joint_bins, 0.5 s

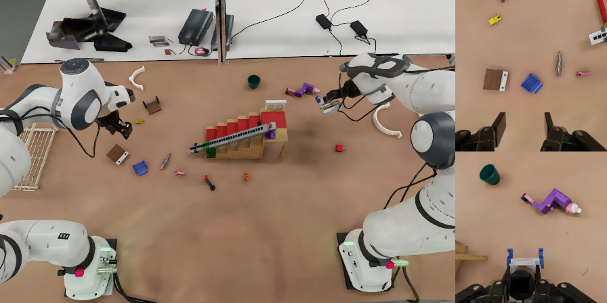R joints -4 12 5 -127 48 145 -57, 598 -450 171, 26 43 -86, 36 -87 -33, 29. L joints -4 -26 -19 -143 -8 118 6, 379 374 288, 0 0 -100, -37 -93 0, 51. Camera -157 -10 1206, 44 0 -90, -2 -100 -1

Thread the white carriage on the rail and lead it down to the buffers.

146 100 136 106 78 145 213 0 128 128 128 128 128 128 128 151
